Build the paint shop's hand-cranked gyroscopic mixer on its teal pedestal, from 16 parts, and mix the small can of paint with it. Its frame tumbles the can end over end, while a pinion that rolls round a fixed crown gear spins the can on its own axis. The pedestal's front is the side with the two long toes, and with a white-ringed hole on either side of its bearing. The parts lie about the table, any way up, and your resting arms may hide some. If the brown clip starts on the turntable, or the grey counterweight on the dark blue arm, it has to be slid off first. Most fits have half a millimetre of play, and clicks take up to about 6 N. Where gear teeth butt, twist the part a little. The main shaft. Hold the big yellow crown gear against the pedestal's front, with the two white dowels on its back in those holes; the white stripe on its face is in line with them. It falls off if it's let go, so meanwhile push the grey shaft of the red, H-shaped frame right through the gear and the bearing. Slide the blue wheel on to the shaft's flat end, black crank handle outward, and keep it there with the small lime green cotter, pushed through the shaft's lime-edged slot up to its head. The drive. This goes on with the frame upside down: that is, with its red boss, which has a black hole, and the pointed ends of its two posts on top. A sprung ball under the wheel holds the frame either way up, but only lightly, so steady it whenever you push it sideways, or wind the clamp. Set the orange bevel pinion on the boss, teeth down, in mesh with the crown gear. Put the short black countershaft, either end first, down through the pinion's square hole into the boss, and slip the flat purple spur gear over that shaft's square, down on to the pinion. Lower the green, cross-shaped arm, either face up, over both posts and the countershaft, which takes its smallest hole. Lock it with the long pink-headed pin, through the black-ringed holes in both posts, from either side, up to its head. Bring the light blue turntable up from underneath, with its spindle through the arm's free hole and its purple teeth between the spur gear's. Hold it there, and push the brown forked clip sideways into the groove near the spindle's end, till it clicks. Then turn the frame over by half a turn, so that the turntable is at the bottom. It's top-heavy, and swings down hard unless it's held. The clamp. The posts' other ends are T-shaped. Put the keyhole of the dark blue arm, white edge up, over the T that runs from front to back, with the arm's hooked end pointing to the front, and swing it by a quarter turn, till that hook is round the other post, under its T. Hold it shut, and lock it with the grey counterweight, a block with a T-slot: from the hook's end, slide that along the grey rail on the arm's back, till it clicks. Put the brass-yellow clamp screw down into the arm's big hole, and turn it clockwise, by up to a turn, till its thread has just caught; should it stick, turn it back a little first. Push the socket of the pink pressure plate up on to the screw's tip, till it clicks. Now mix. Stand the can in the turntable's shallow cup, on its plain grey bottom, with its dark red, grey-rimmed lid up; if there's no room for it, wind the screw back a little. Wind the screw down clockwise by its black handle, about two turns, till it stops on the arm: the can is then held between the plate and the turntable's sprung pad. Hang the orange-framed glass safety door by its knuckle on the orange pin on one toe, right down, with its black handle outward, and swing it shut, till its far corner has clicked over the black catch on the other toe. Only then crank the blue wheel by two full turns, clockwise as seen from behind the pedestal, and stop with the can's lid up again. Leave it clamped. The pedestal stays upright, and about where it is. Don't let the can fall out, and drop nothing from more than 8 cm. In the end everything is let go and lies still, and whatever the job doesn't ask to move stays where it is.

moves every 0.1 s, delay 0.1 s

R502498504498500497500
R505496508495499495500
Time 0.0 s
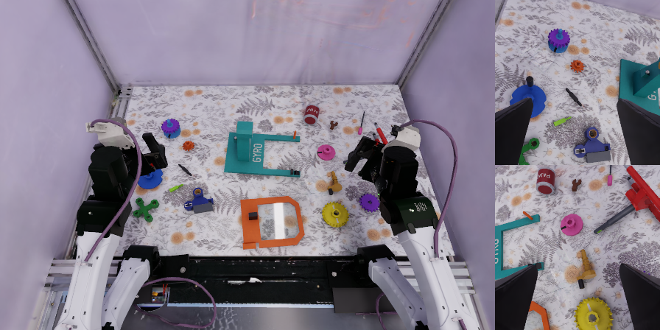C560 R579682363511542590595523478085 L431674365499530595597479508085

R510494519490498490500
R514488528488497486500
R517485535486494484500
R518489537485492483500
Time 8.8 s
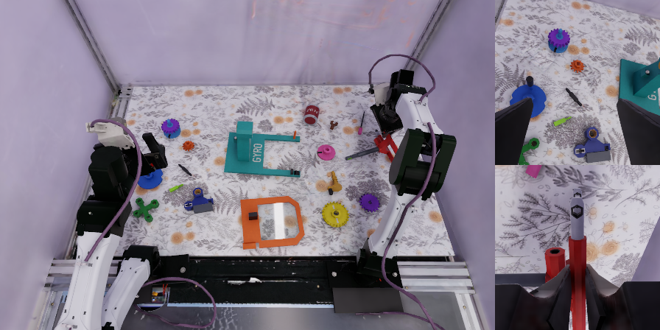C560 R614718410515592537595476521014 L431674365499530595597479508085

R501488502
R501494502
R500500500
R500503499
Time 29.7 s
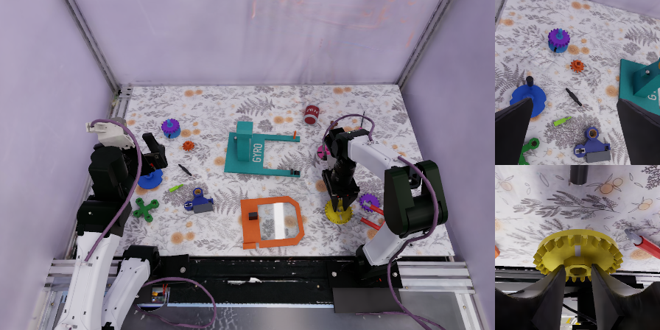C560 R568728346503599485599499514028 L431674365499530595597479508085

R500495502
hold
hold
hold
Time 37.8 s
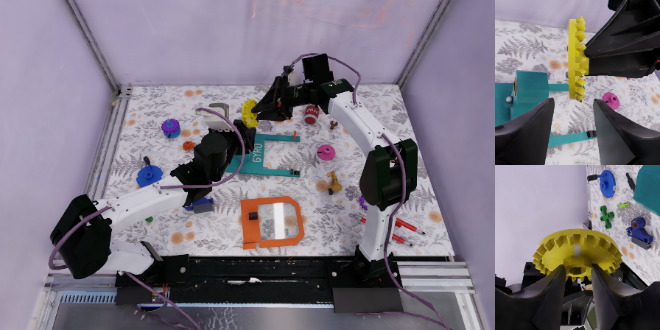C560 R503674396410541516541591493028 L498678385536510593587460471039

L498487506504499499500
L498488506503499499500
L498488506503499499500
L498488506503499499500
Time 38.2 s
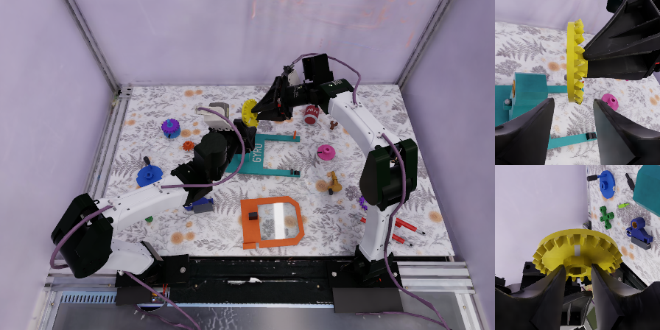C560 R503674396411542516541591493028 L499677385536509593587460470039

L498489505
L498493503
L499497501
hold
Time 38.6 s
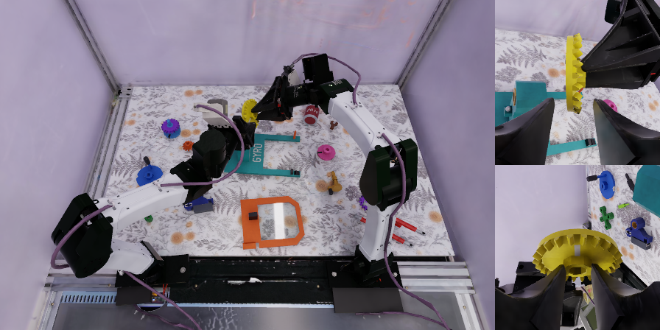C560 R503674396411542516541591493028 L498675387535507593587460470039

hold
hold
L500500500500500500461
L500500500500500500461
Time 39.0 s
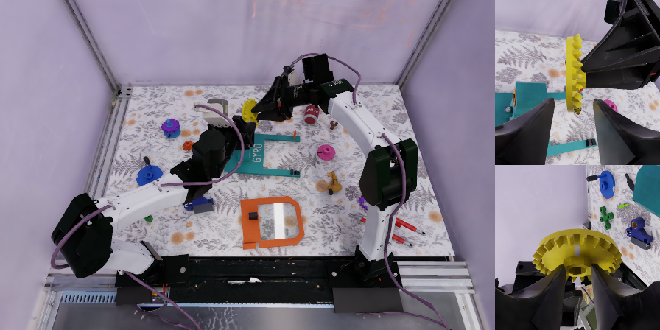C560 R503674396411542516541591493028 L498675387536506593587460470026

L500500500500500500475
L499501500500500500487
L499501500500500500487
L499500500500500500487
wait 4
R500500499500500500514
R500500499500500500514
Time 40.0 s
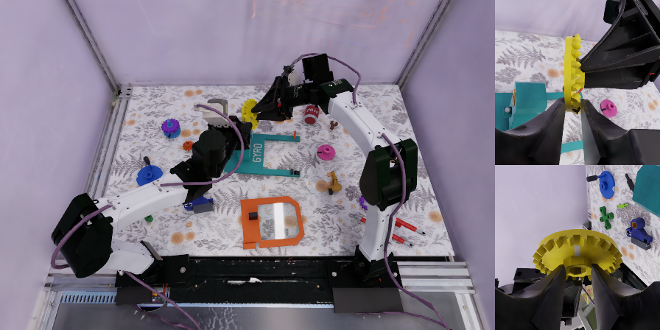C560 R503674396411542516541591493028 L498674387536506593586460469015

R500500499500500500513
hold
hold
hold
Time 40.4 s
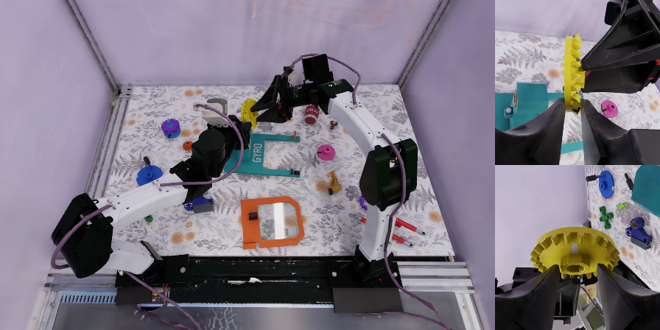C560 R503675396411542516541591493040 L498674387536506593586460470015

hold
R510495503
R517492505
R522490506
R521488506
R518487505
R513489501
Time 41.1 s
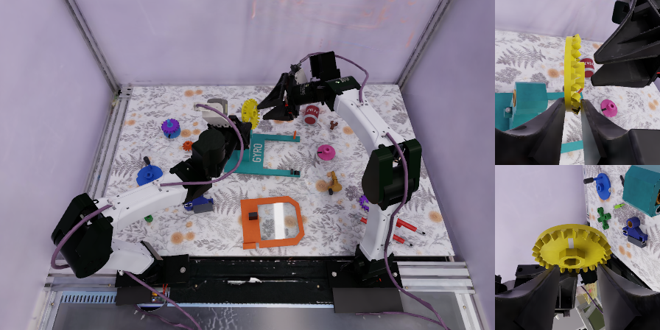C560 R509673398411543518542590491040 L498675387536507593586460469015

R510490500501497501500
R510491501
R510491502
R510492502
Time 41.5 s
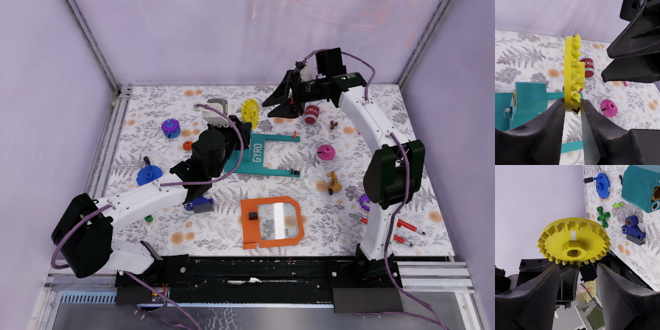C560 R512671398411543518542590492040 L498675387536507593586460469015

R510494502
R507496502
R504497502
R502498502
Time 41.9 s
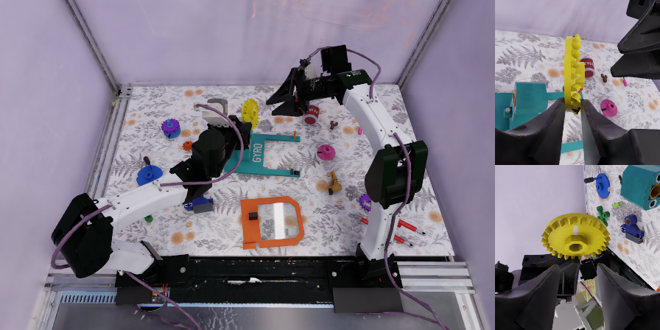C560 R514670398411543518542590492040 L498675387536507593586460469015

R501498502
R501499502
R500499503
R500500503
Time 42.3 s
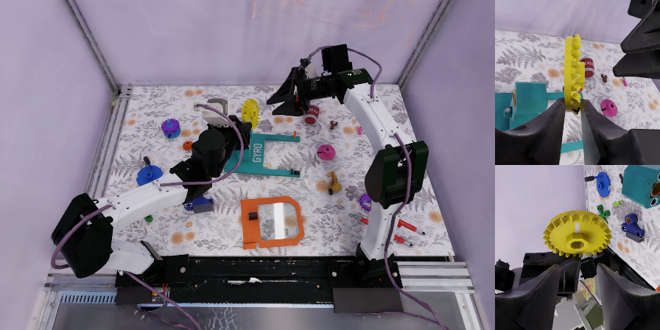C560 R514668398411542517542591494040 L498675387536507593586460469015

R500504503
R500508503
R500507502
R500504501
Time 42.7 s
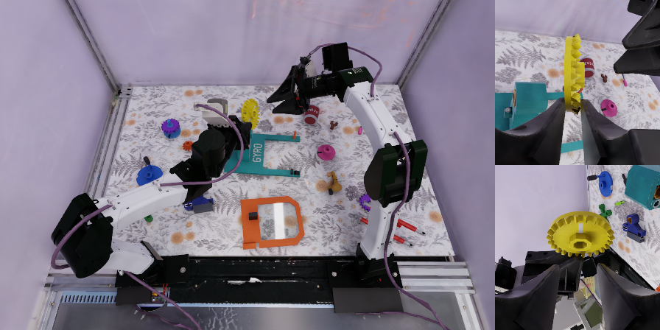C560 R514669399411542516541591493040 L498675387536507593586460469015

hold
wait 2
L505506504500498503490
L510513508500496506490
L516524514501493511490
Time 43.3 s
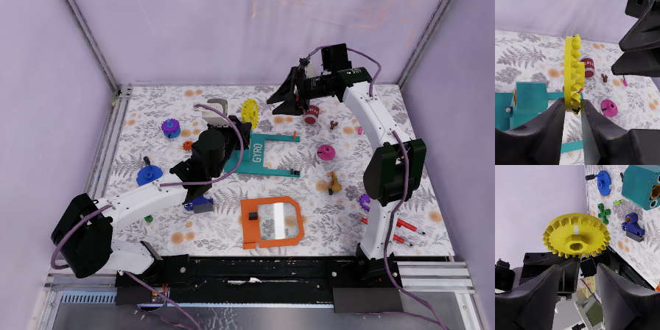C560 R514670399411542516541591493040 L498675387535507593587461470015

L524535519501491515490
L523530520502490514490
L521526519504489514490
L519521518505488513490
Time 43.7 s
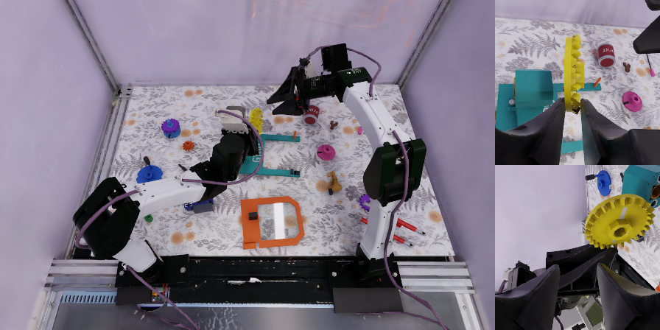C560 R514670399411542516541591493040 L504690391527515595594476477015

L518516516506489511490
L516520513505489512490
L512521510504490511490
L510518508504491510490
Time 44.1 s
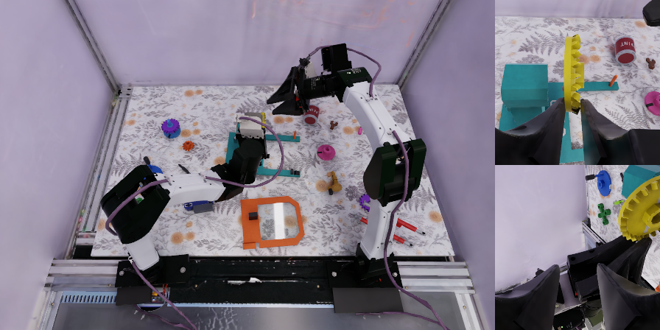C560 R514670399411542516541591493040 L508698394518515597598489484015

L510515507504492508490
L509510506503494506490
L505507506503494504490
L501505505502495503490
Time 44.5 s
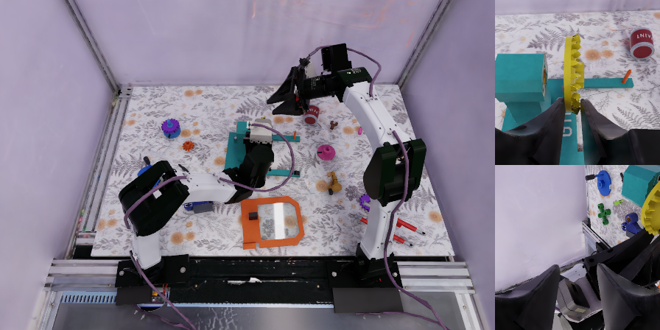C560 R514670399411542516541591493040 L509703395512515598599497488015

L499505505502496503490
L499507504502497503490
L499509504501497504490
L496510504500498503490
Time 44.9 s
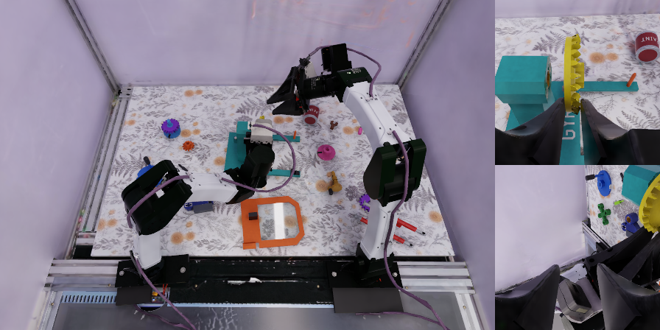C560 R514670399411542516541591493040 L509703395509513599600498491015

L494511504499498503490
L494510503499498503490
L496510502499499503490
L496510502
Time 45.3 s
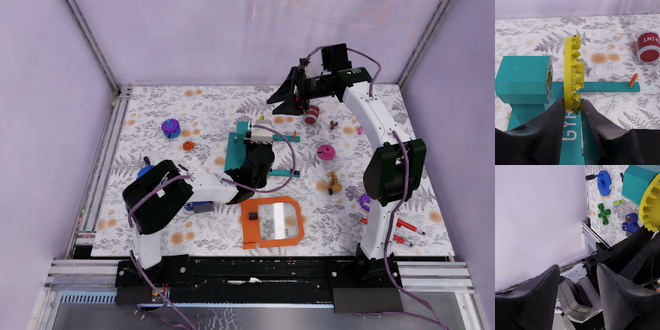C560 R514670399411542516541591493040 L508704395509513599600499491015

L497509502
L497508503
L497508503
L497507503
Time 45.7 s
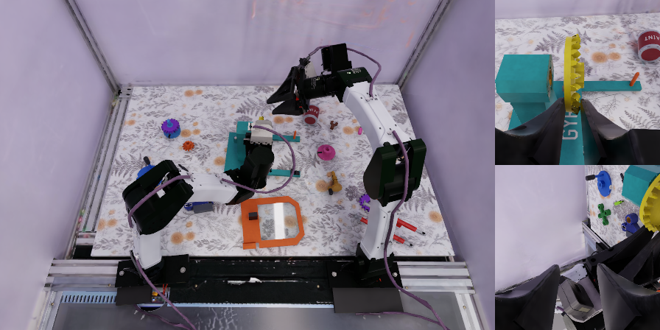C560 R514670399411542516541591493040 L508704395509513599600500491015

L498508503
L499508502
L499505501
hold
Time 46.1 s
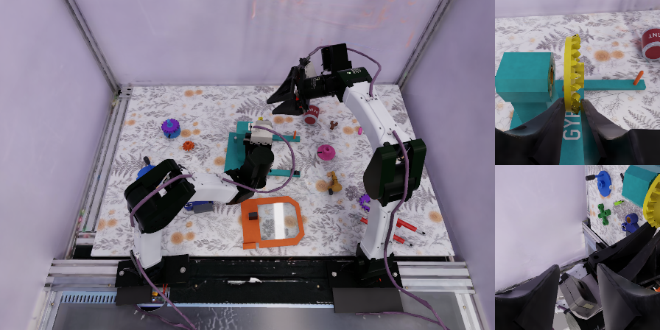C560 R514670399411542516541591493040 L508706396508514599600502492015

hold
L500498500
L500498500
L500498500
L500498500
L500498500
L500498500
hold
L500498500
L499498499
L499498499
L498497498
L497496498501499499490
L497496497
L497495496
L498494497
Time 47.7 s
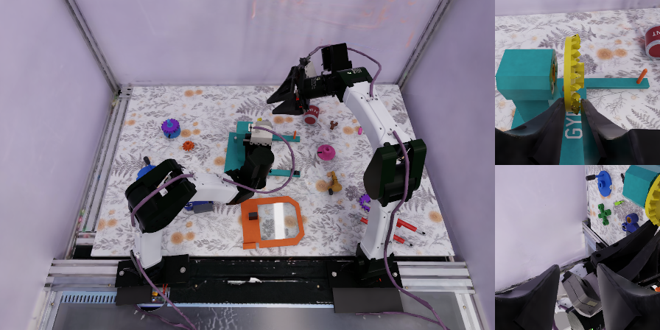C560 R514669399411542516541591493040 L507707396507514599600502493015

L499493497
L500493497
L500493497
L500492498
L500492498
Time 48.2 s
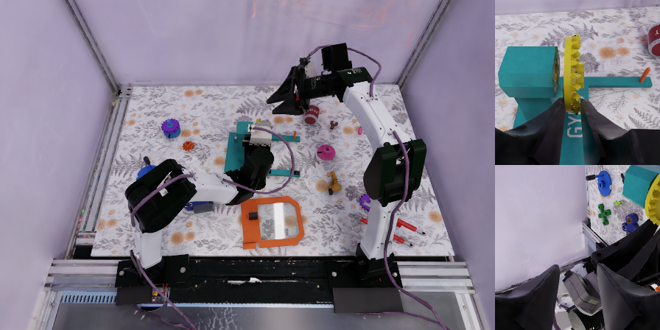C560 R514669399411542516541591493040 L506707396506514599600503493015

L501492498
L501495499
hold
L501502500
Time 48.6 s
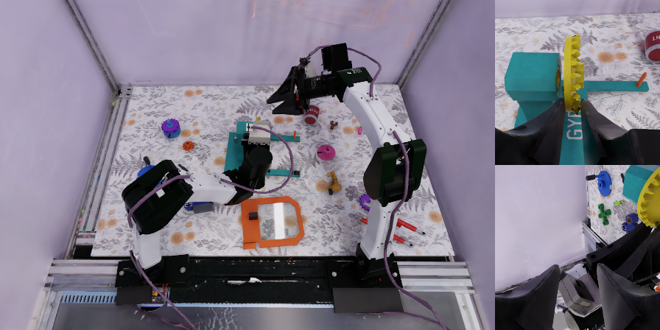C560 R514669399411542516541591493040 L506704396506512599600501493015

L501503500
L501503500
L500503500
L500502500
L500503500
L500503500
L501502500
L501502500
L500502500
hold
L501502500
L501503499
L501504499499501501490
L501504500
L501504500
L501504500
L501504499
L501504499
L501504499
L501504500
L501504500
L500504500
L500503500
L500503500
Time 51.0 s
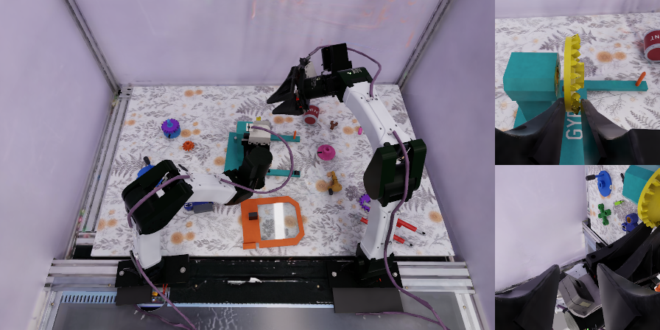C560 R514670399411542516541591493040 L506705395507513599600501493015

L500502500
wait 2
L499501500
L498501501
L497501500
L496501500
L496500500
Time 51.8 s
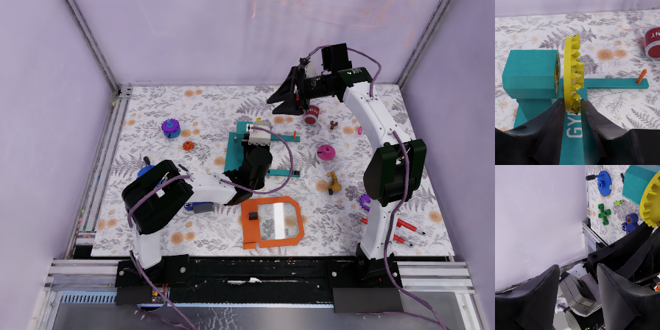C560 R514670399411542516541591493040 L506706395507514599600502492015

L496498501
L496495502
L496493503
L495492503502499498490
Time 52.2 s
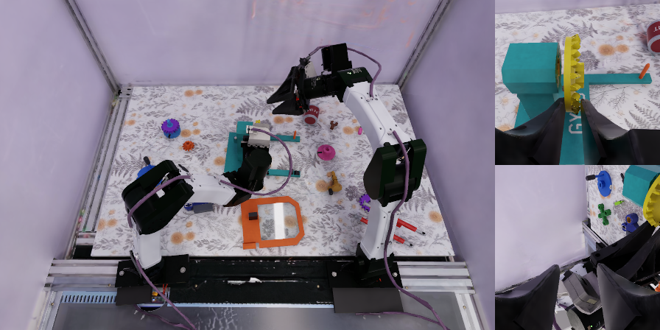C560 R514670399411542516541591493040 L505707394508515599600503491015

L494492504502499498490
L494491504502499498490
L495489504503499497490
L496488504503499497490
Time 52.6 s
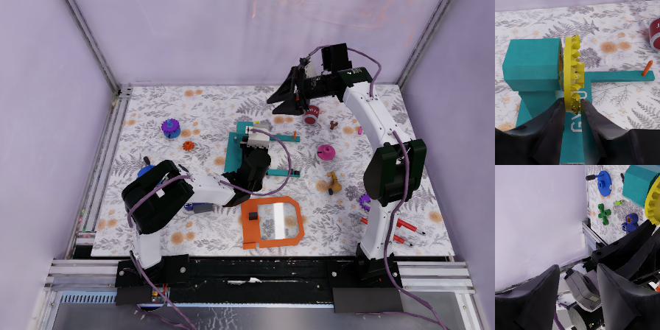C560 R514670399411542516541591493040 L505708394508516598600504492015

L497488503503499497490
L497487504503499497490
L497488503503499497490
L497489503502499497490
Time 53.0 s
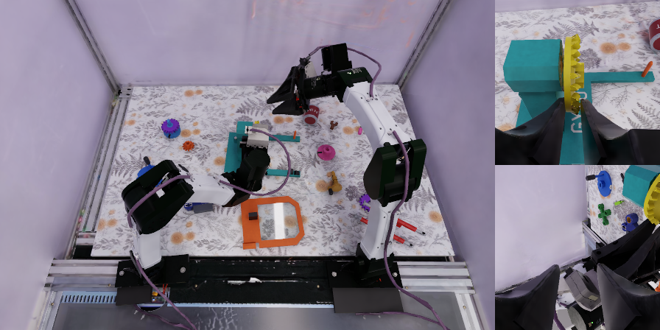C560 R514670399411542516541591493040 L505708395508515599600503491015

L497490502
L497491501
L497492501
L497494500
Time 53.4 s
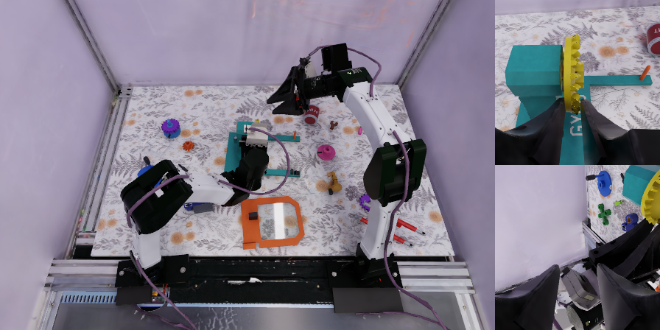C560 R514670399411542516541591493040 L505707395509514599600501491015

L498498500
L498501500
L501503499
L500503499
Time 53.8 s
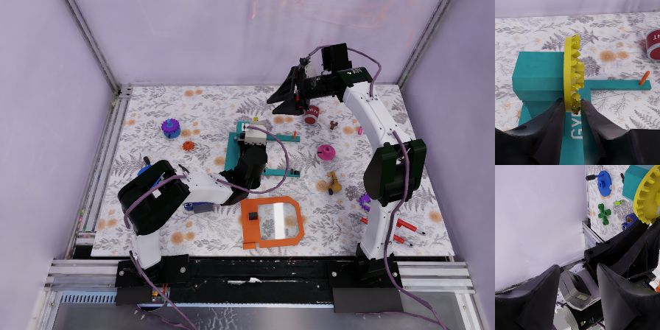C560 R514670399411542516541591493040 L504705395508513599600500492015

L501503499
L501503499
L500503499
L501503499
L501502499
L501502499
L499502500
L498501500
L497502501500499501490
L495502501
L496502501
L496502501
L496502501
L496502501
L496502501
L496502501
L496502501
L496502501
L496502501
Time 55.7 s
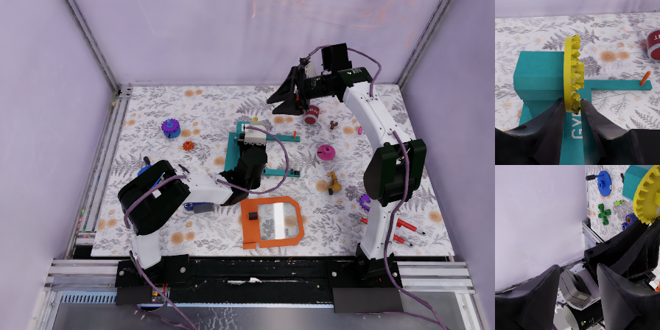C560 R514670399411542516541591493040 L504705395508512599600500492015

L496502501
L496502501
L497502501
L497502501
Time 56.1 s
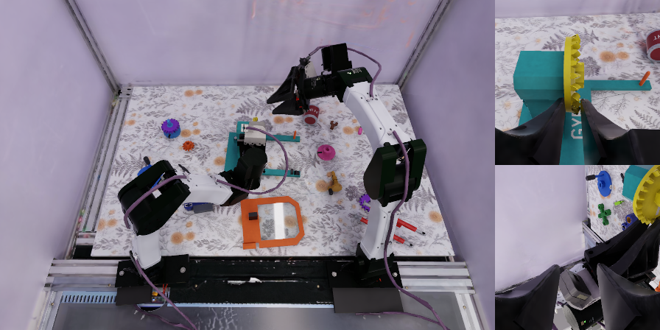C560 R514670399411542516541591493040 L504705395508512599600500492015

R511500502500504499500 L497502501
R523500505499508498500 L497502501
R537500506499513496500 L497502501
R546495506500515496500 L497502501
R548494504500516496500 L497502501
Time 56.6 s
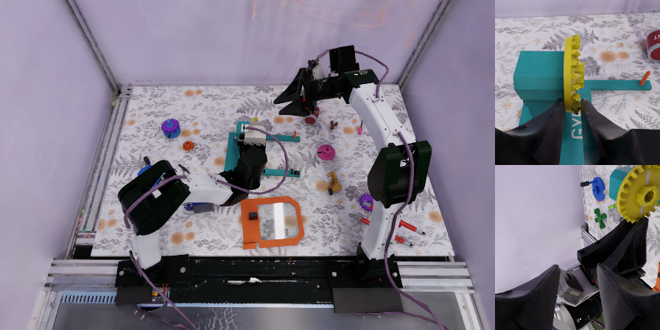C560 R524671400414545524543589487040 L504705395508512599600500492015

R533494502500511497500 L497502501
R532499499498511497500 L497502501
R534502498496512496500 L497502501
R542506496494515496500 L497502501
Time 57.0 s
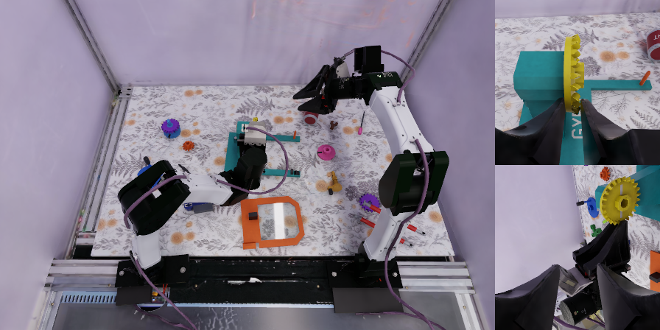C560 R534669401418546534543589483040 L504705395508512599600500492015

R534502497496513497500 L497502501
R535501495496513497500 L497502501
R534503492496513497500 L497502500
R540506491495515496500 L498501500
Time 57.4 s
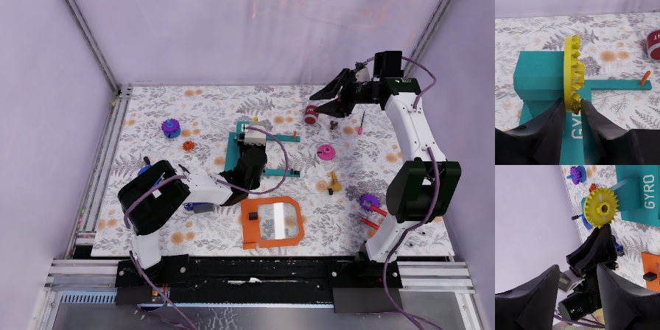C560 R547670400426550545543586474040 L504705395508512599600500492015

R546507488494517496500 L498501500
R547507487494518496500 L498502500
R543508485494517496500 L498502500
R542510483493517496516 L498501500
